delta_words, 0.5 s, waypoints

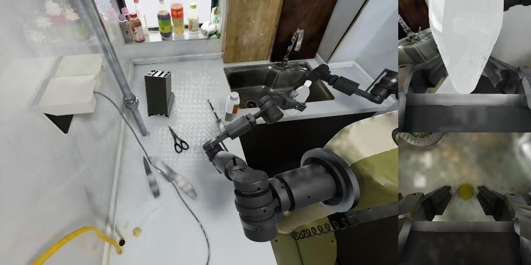R 555 976 910, -17 94 28, 65 -10 76, 49. L 516 714 696, 75 46 47, 54 -1 -84, 62. Camera 1008, 0 82 57, 100 0 0

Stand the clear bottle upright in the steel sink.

R left 35 up 186 near 48 tipnear 4 cw 8 tipleft 3 open 1 L right 0 tipaway 0 close 40
